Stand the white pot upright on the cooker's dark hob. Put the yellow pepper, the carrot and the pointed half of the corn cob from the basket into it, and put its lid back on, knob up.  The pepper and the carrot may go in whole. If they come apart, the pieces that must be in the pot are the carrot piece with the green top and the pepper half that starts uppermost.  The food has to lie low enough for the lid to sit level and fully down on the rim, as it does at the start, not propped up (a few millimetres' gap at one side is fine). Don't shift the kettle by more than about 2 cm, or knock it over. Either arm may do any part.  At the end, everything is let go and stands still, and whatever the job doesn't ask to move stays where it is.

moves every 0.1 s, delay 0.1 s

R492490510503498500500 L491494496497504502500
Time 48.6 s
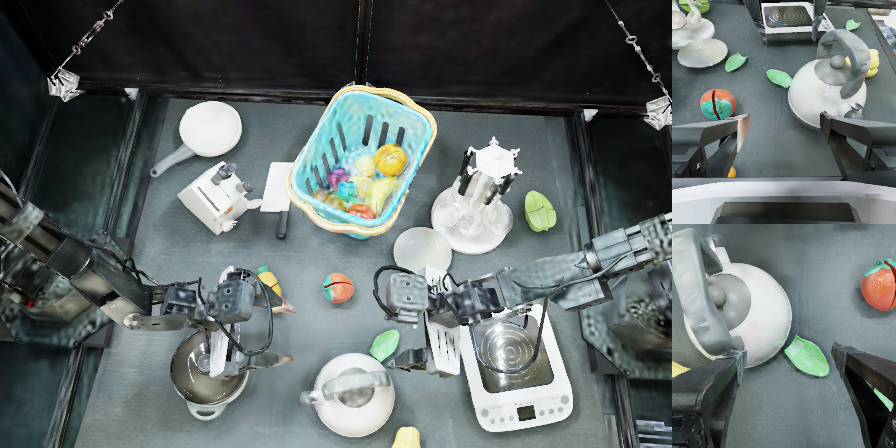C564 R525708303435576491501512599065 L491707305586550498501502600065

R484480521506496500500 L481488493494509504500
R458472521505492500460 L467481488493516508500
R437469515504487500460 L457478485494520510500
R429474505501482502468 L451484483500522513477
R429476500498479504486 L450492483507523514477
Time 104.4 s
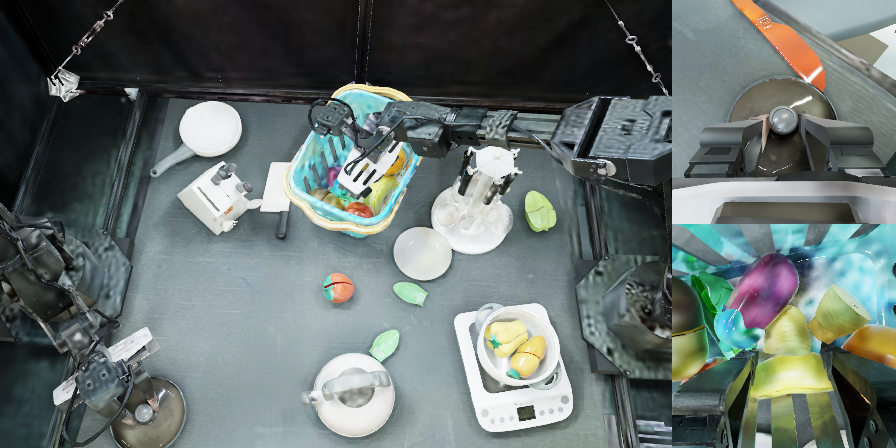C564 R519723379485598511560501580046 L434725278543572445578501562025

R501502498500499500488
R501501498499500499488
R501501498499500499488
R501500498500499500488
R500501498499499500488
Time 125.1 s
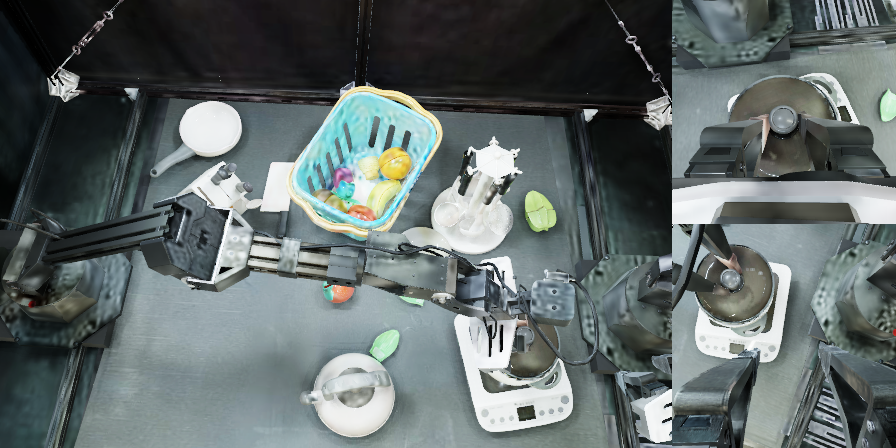C564 R598676287481582554595501532044 L575702302565576491516499599025

L505454494498500493500
L505459494499501493500
L504463493499501493500
L504466492499501493500
L504466492499501493500
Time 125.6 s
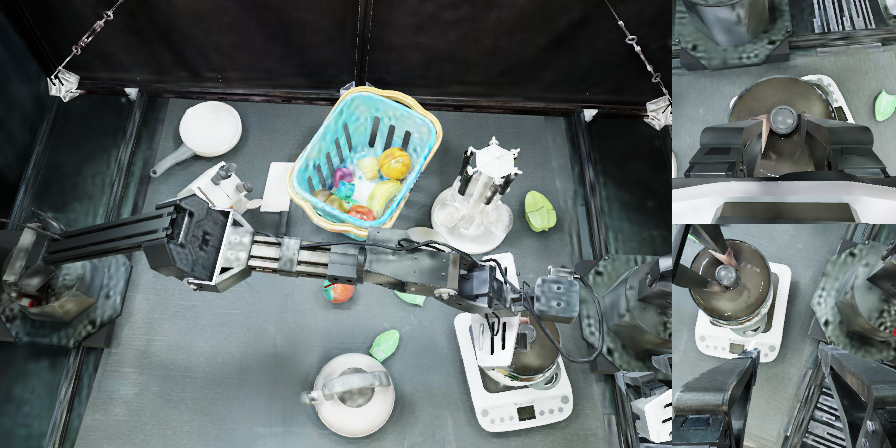C564 R598676287481582554595501532044 L575699302564576491516499599025

L504468492498501493500
L504471492498501493500
L503473492499501493500
L503474493499501494500
L503471493499501493500
L504471493499501493500
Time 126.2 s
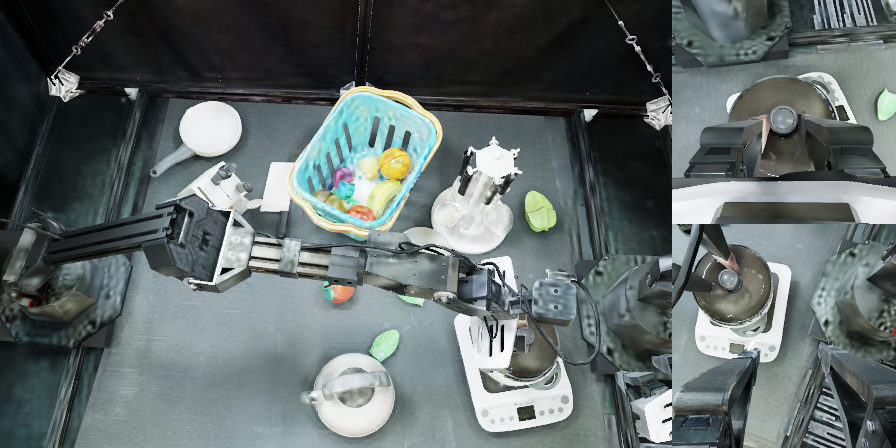C564 R598676287481582554595501532044 L575702301564576490516499599025

L503469493499501493500
L502468493499501494500
L501469493499501495500
L502468493499501494500
L502467493499501494500
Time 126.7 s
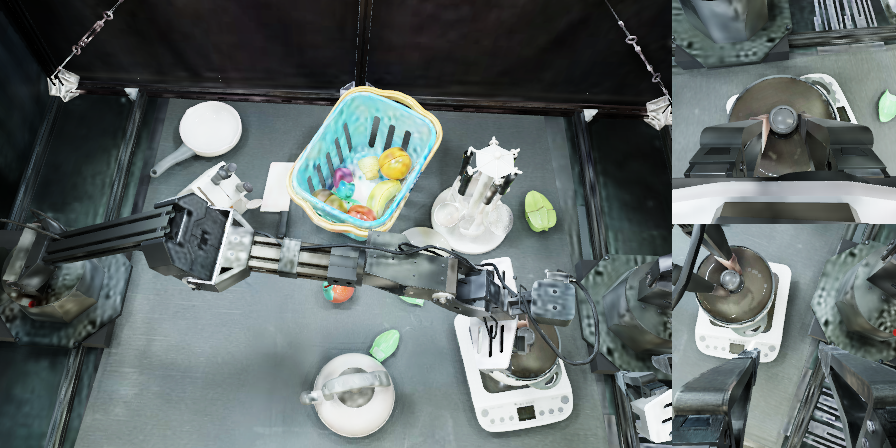C564 R598676287481582554595501532044 L575702301565575490516499599025

L502468493499501495500
L502467493499501494500
L502467493499501494500
L502468493499501494500
L502468493499501495500
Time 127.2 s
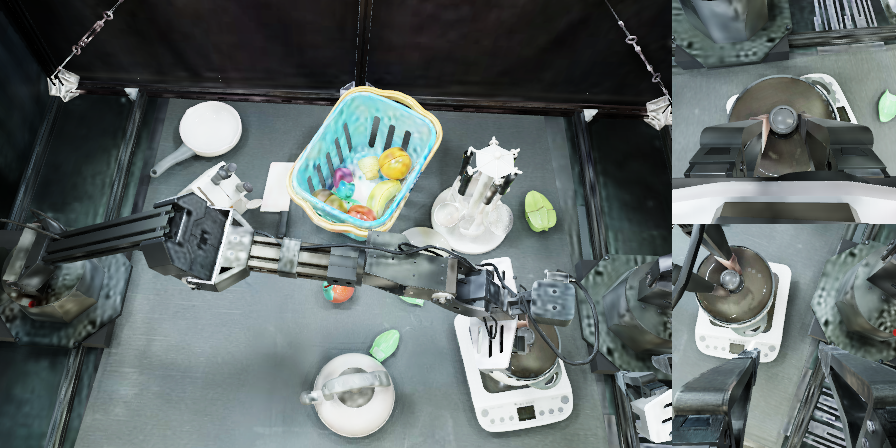C564 R598676287481582554595501532044 L575702301565575490516499599025

L502468493499501495500
L502467493499501494500
L503468493499501494500
L503468493499501494500
L503467493499501494500
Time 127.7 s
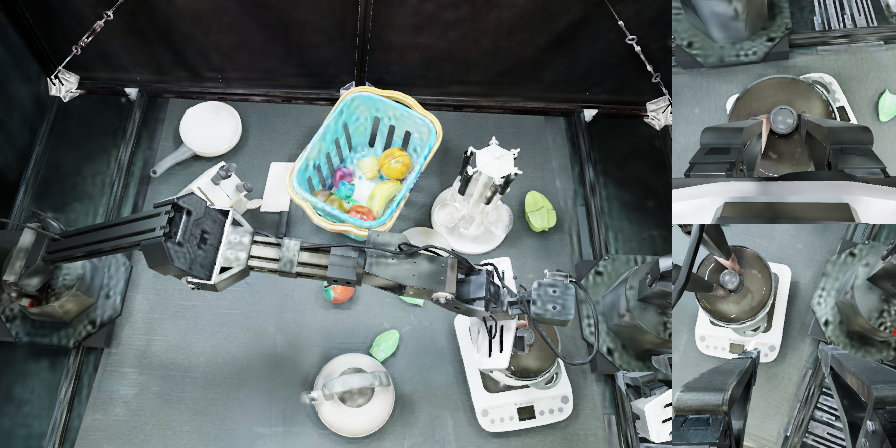C564 R598676287481582554595501532044 L575702301565575490516499599025

L502468493499501494500
L503468493499501494500
L502468493499501494500
L502467493499501494500
L502467493499501494500
L502467493499501494500
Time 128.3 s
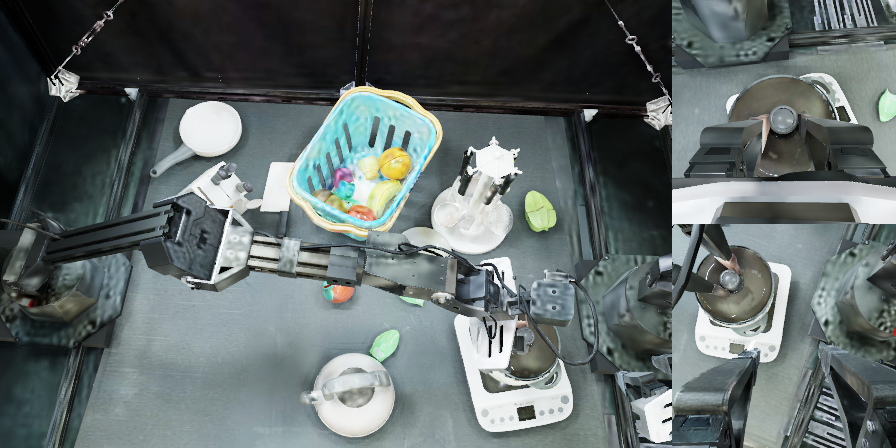C564 R598676287481582554595501532044 L575702301565575490516499599025

L502468493499501495500
L503467493499501494500
L503468493499501494500
L503468493499500494500
L503468493499500494500
L503464492499501494500
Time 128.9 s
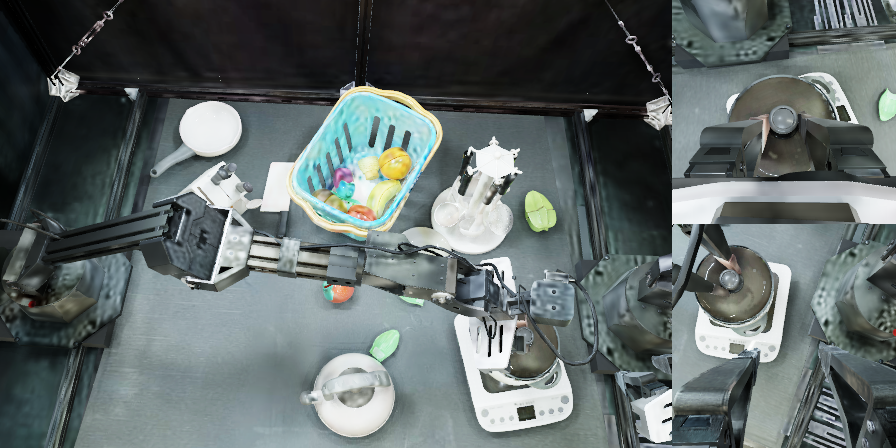C564 R598676287481582554595501532044 L575702302565575490516499599025

L503460492499501494500
L503458490499501494500
L504458489499501493500
L504461488499502493500
L504465489499501493500
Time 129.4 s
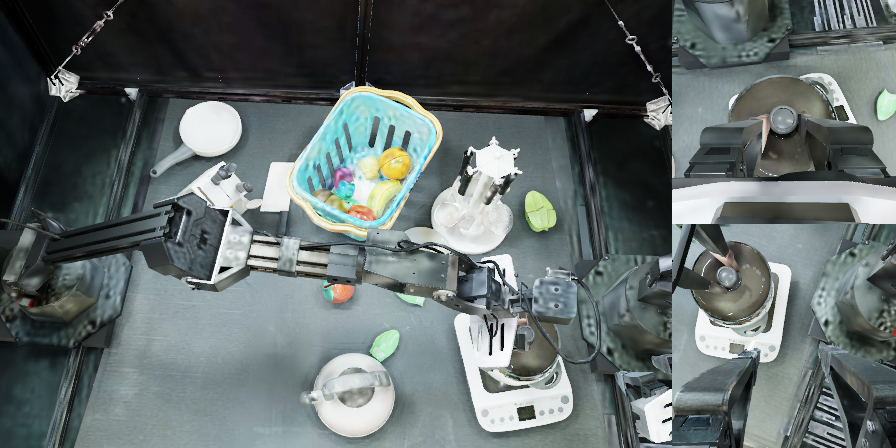C564 R598676287481582554595501532044 L575700302564576491516499599025

L504467489499501493500
L504469488498502493500
L504472488498502493500
L504475489499501494500
L503477490499501494500
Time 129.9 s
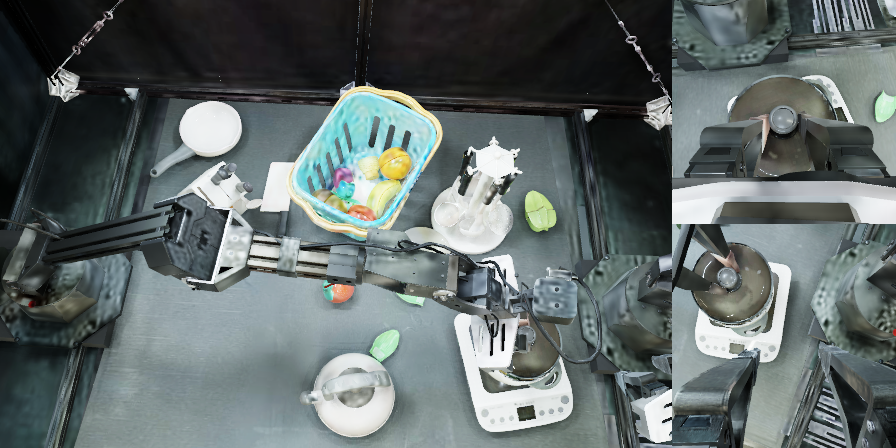C564 R598676287481582554595501532044 L575700301565575490516499599025

L503477490499501494500
L503475490499501494500
L503471490499501494500
L502470489499501494500
L502470489499501494500
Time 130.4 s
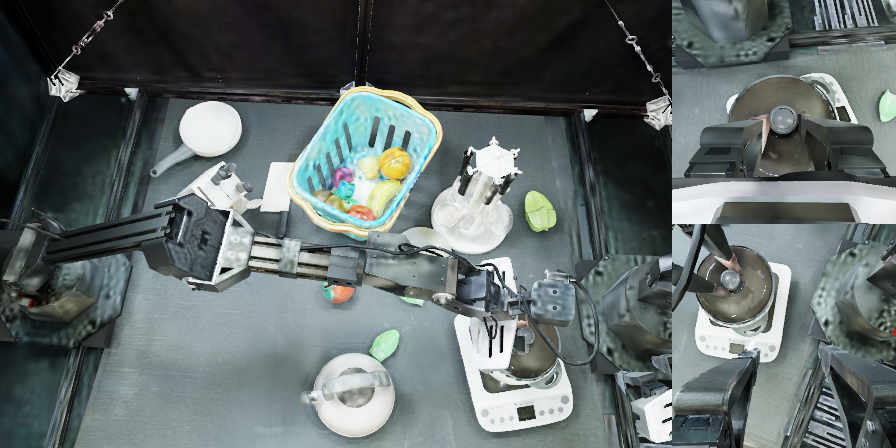C564 R598676287481582554595501532044 L575702302565575490516499599025

L502470489499502494500
L502469489499502495500
L502470490499501495500
L502469490498501495500
L502470490498501494500
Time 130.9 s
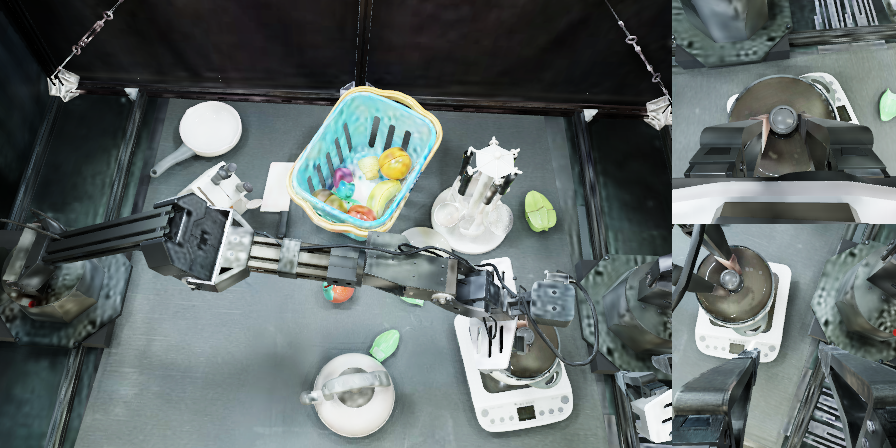C564 R598676287481582554595501532044 L575702302565575490516499599025

L503470490499501494500
L502470490499501494500
L502469489499501495500
L502470490498501495500
L502469490498501495500
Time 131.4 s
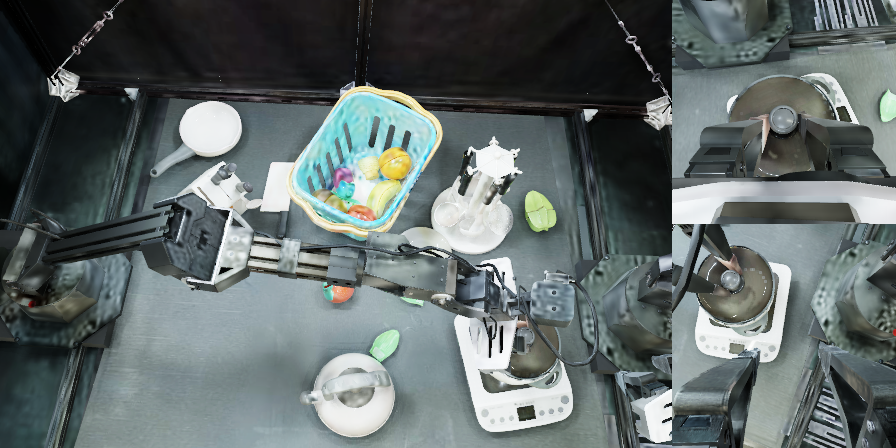C564 R598676287481582554595501532044 L575702302565575490516499599025

L502470490499501494500
L503470489499501494500
L503470490498501494500
L502469489498501495500
L502469490498501495500
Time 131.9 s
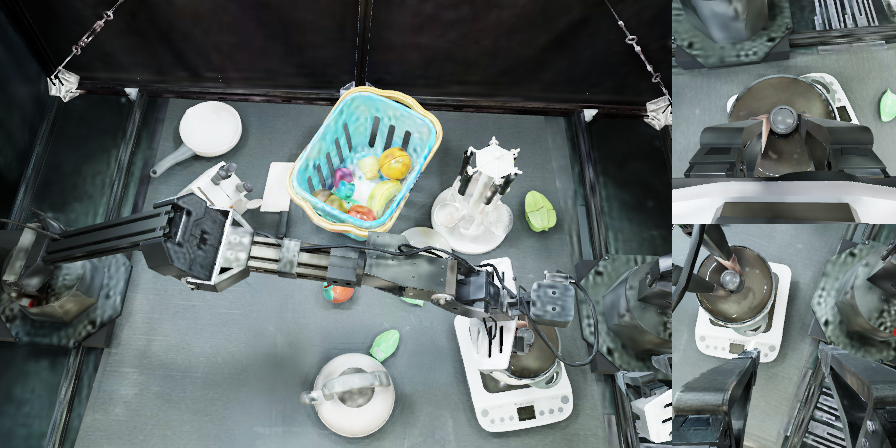C564 R598676287481582554595501532044 L575702302565575491516498599025

L502470490499501494500
L503470490499501494500
L502470489499501495500
L502470489498501495500
L502469489498501494500
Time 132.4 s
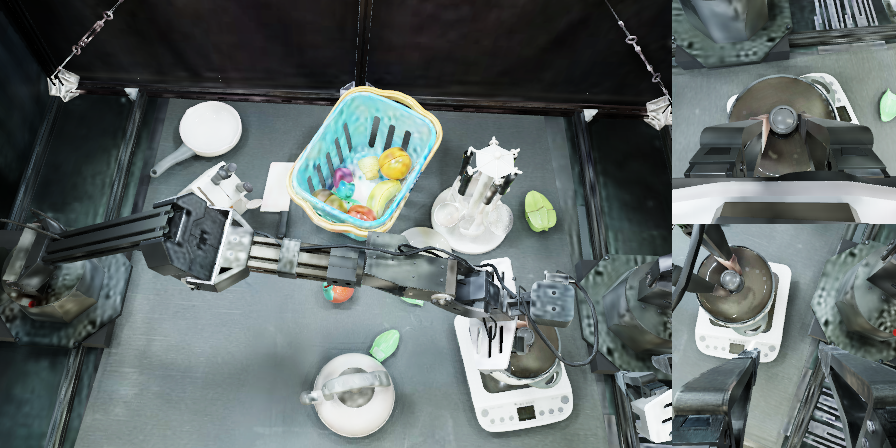C564 R598676287481582554595501532044 L575702302565575491516498599025

L503470489498501494500
L502471490499501495500
L502470490499501495500
L502470490499501495500
L503469490498501494500
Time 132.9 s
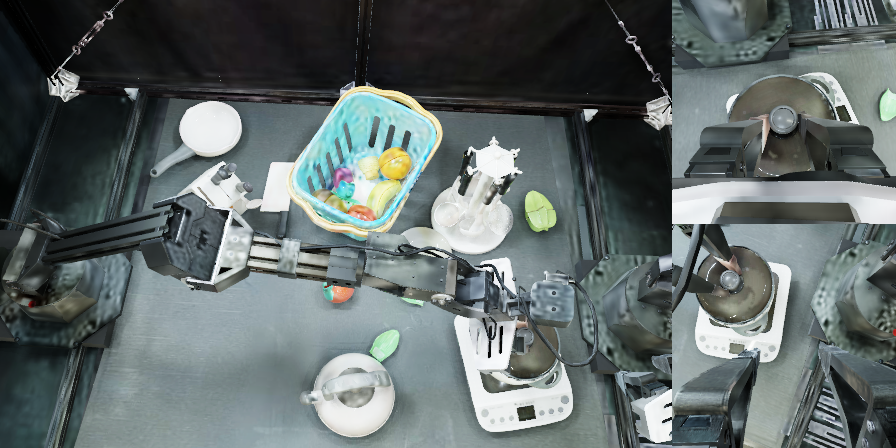C564 R598676287481582554595501532044 L575702301565575490516498599025

L503469490498501494500
L503470490498501494500
L503463490499501494500
L502456490499501494500
L503450490499501494500
L504446489499501493500
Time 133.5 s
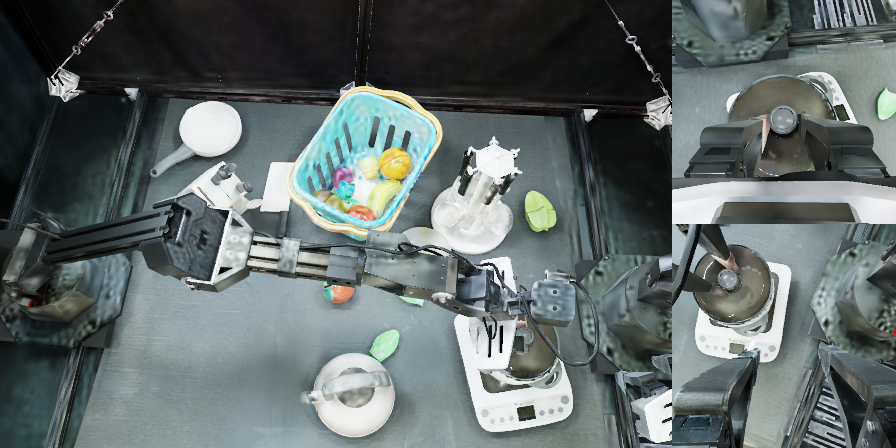C564 R598676287481582554595501532044 L575701301564576490516499599025

L504453488499502493500
L503460487499502493500
L503465487499502493500
L503467487498502493500
L503469487498501493500
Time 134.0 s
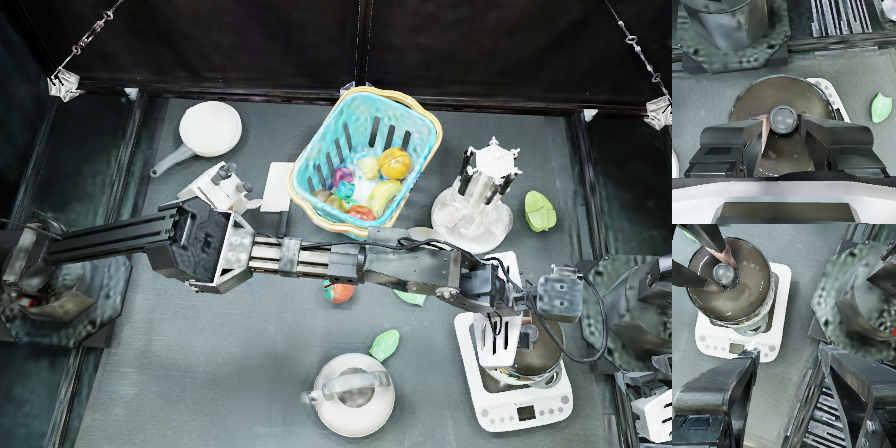C564 R598676287481582554595501532044 L575697301564576490516499599025

L503474488499501493500
L502477490499501494500
L502475489499502494500
L502472489499502493500
L502471489498501493500
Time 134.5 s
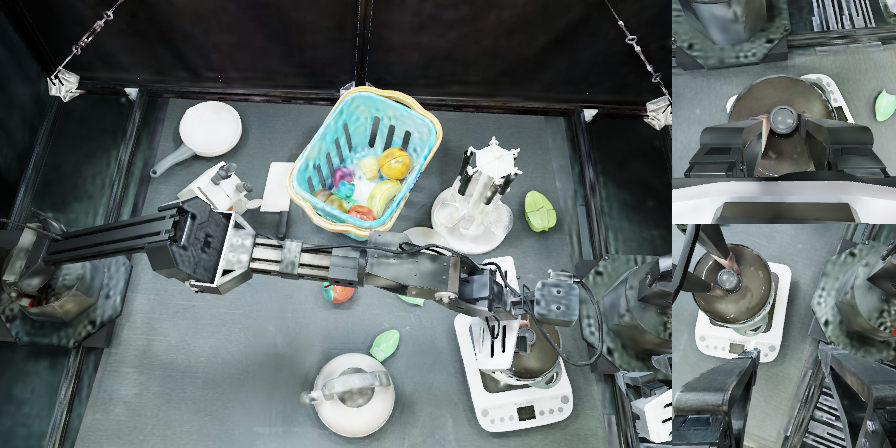C564 R598676287481582554595501532044 L575701301564576490516499599025

L503469489499501492500
L503467489499501493500
L502468489499502493500
L502468490499501494500
L502466489499501494500
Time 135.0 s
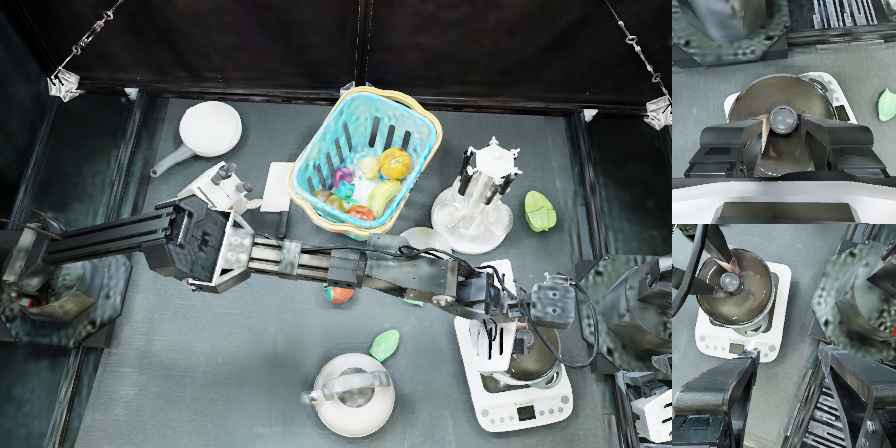C564 R598676287481582554595501532044 L575703301565575490516499599025

L502466489499502494500
L502467489499502494500
L502467489499502494500
L502466489499502494500
L502466490499501494500
L502466490499501494500
L502466490499501494500
L502467489499502494500
L502467489499502494500
L502467489499502494500
L502467489499502494500
L502467489499502494500
L502466489499502494500
L502467490499502494500
L502466490499502494500
L502467490499501494500
L502466490500501494500
L502466490499501494500
L502466490499502494500
L502466490499501494500
L502467491499501494500
L502466490499501494500
L502466490499501494515
L502466490499501494515
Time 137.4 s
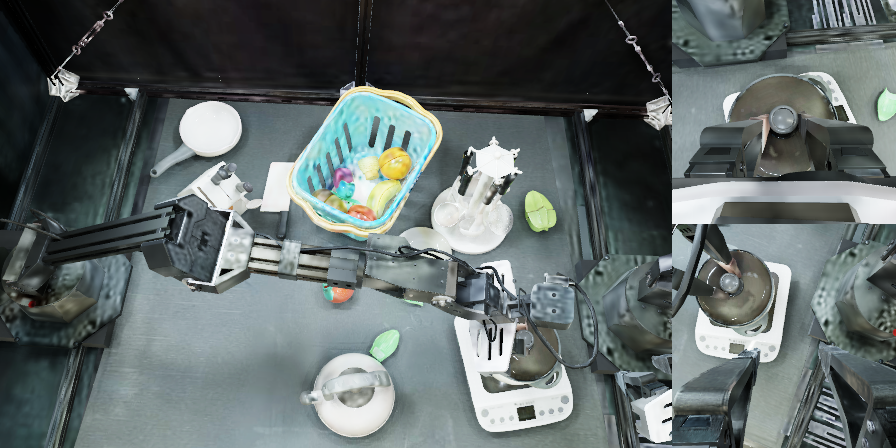C564 R598676287481582554595501532044 L575703301565575490516499599027

L502467490499501494510
L503466491499501494500
L503466491499501494500
L503467491499501494500
L503466491499501494500
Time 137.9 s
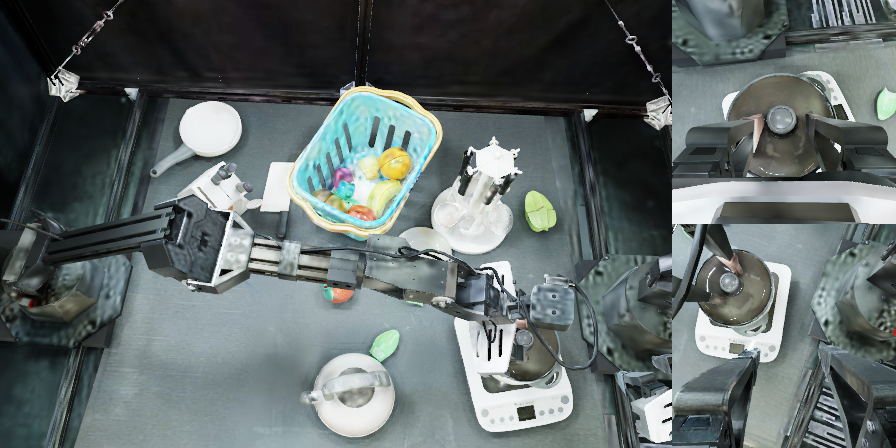C564 R598676287481582554595501532044 L575703300564576490516499599039

L500452491499501493500
L497437492499501493500
L480425494499501493500
L464416496499501492500
L453418498499501491500
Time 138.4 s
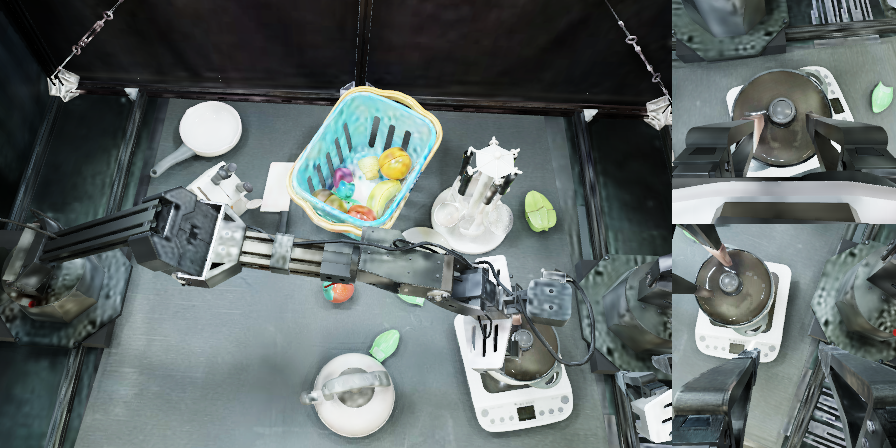C564 R598676287481582554595501532044 L570697301563577490516499599039

L449429498498501491500
L454443496498501492500
L461449495498502493500
L473456495499502493500
L481461493499501494500
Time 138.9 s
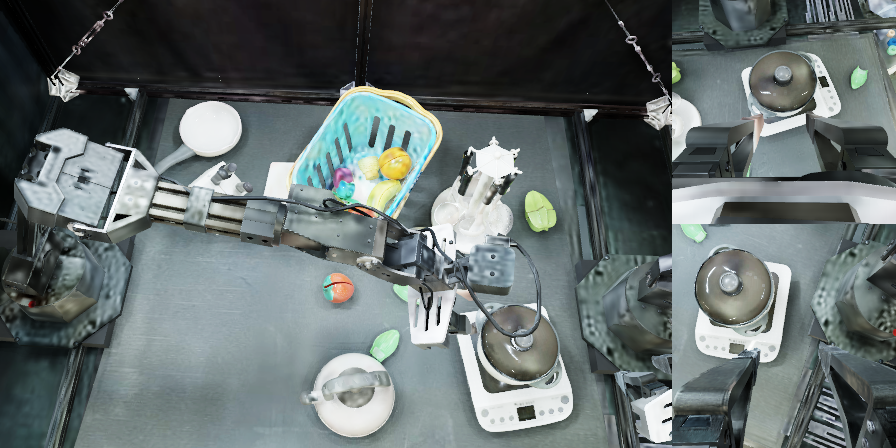C564 R598676287481582554595501532044 L551682305565576490516500599039

L490466492499501494500
L496468491499502493500
L498471491499502494500
L499470491499501493500
L499470491499502493500
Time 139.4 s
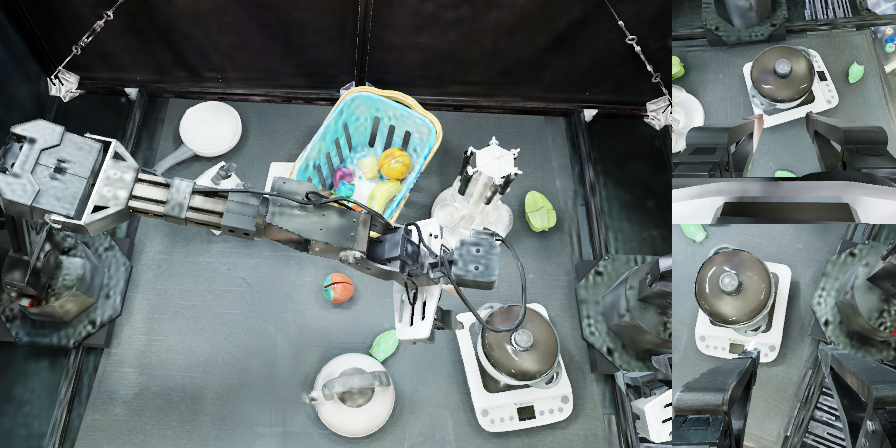C564 R598676287481582554595501532044 L548681305564576490516499599039

L499470491499501494500
L500469491499501494500
L500470491499501493500
L501469491499502493500
L501468491498502493500
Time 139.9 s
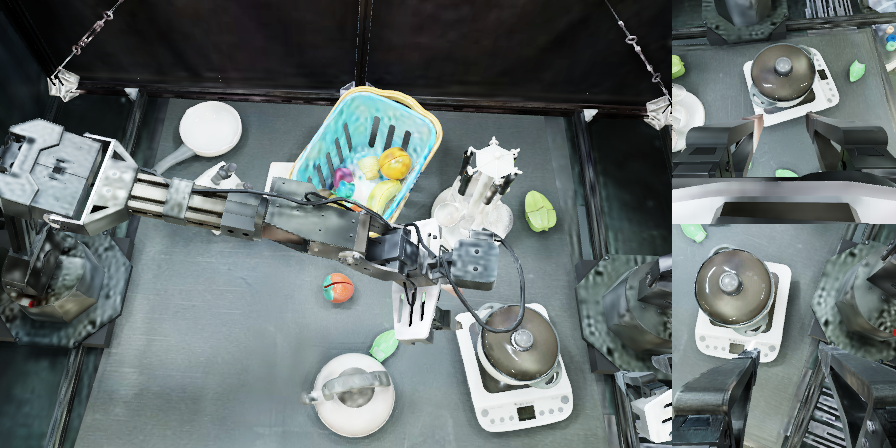C564 R598676287481582554595501532044 L547681305564576490516499599039

L500469491498501493500
L501470492499501493500
L500469492499501493500
L500469492499501493500
L500469492499501493500
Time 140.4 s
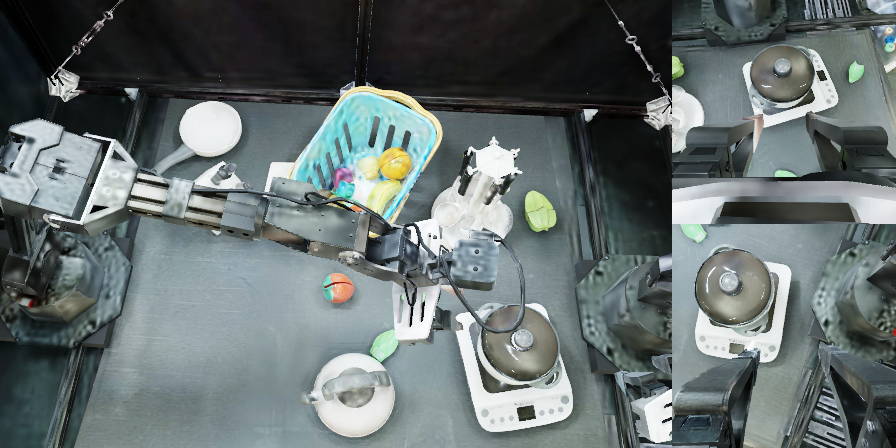C564 R598676287481582554595501532044 L547681305565576490516499599039

L500469491499501494500
L500469491499501494500
L500470492499501494500
L501469491499502493500
L501469491498501493500
L501469492498501493500
L502468491499501493500
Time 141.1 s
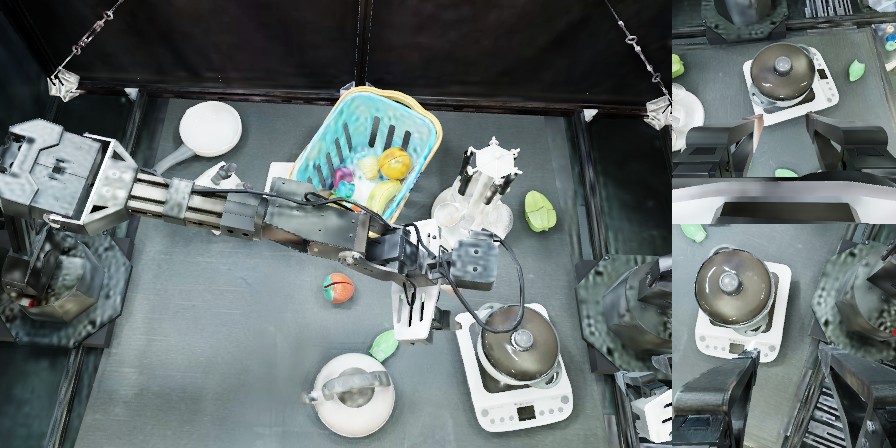C564 R598676287481582554595501532044 L547681305564576490516499599039

L501468492499501493500
L501468492499502493500
L501469491499502493500
L501469491499501493500
L501467491499501493500
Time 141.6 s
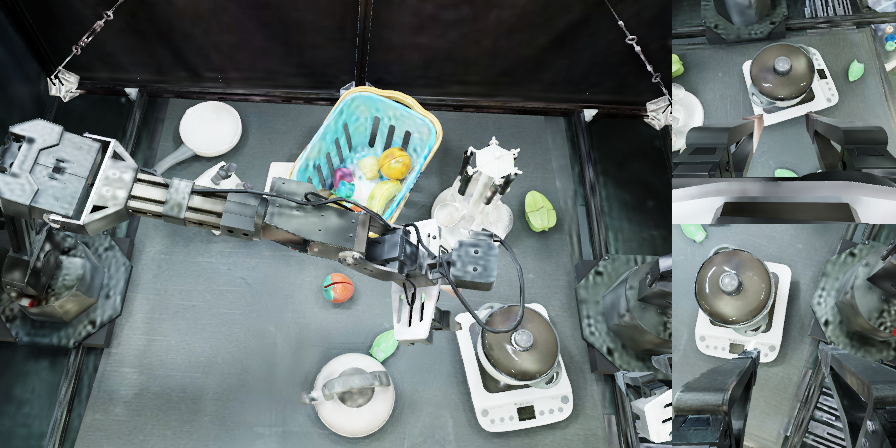C564 R598676287481582554595501532044 L547681305564576490516499599039

L501468491499502493500
L501469490499502493500
L501468492498501493500
L501469491499501493500
L501468491499501493500
L501468491499502493500
L501469490499502493500
L501469492499501493500
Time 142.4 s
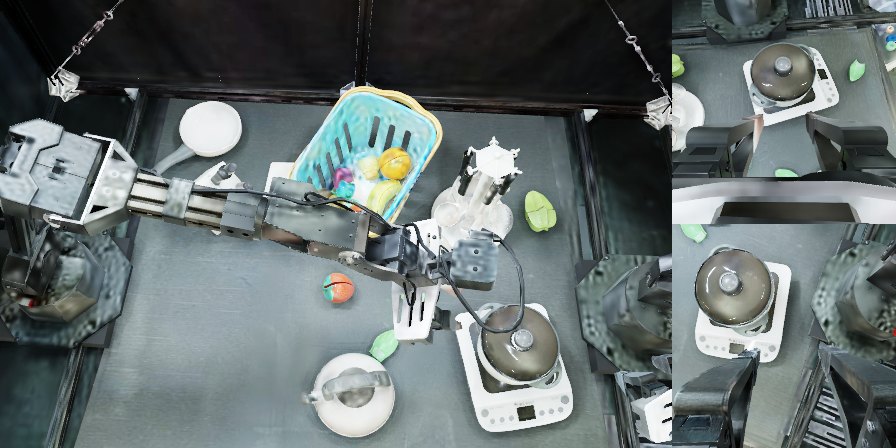C564 R598676287481582554595501532044 L547681305564576490516499599039

L501469491499501493500
L501468491499502493500
L501469491499501493500
L501469490498501493500
L501468490498502493500
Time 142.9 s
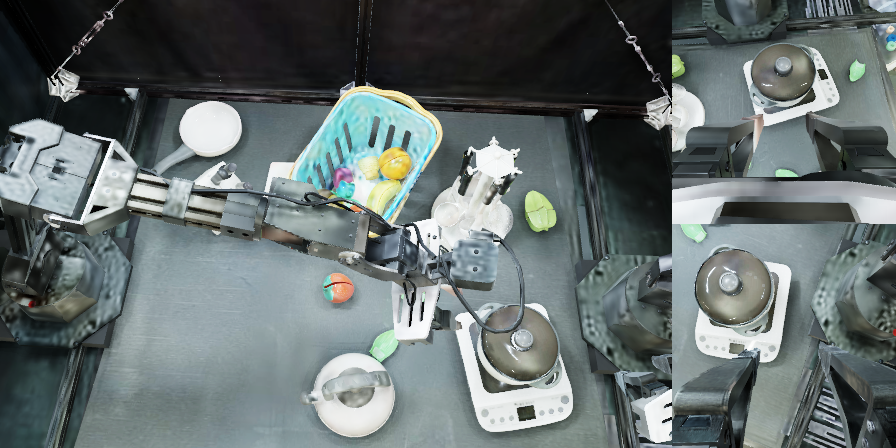C564 R598676287481582554595501532044 L547681305564576490516499599039

done
